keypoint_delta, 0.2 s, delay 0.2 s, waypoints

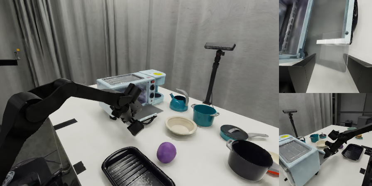R -53 399 602, 6 77 64, 66 45 -60, 60. Camera 448, 0 38 93, 100 -1 0

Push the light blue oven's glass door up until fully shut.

R500480500503502497497498503
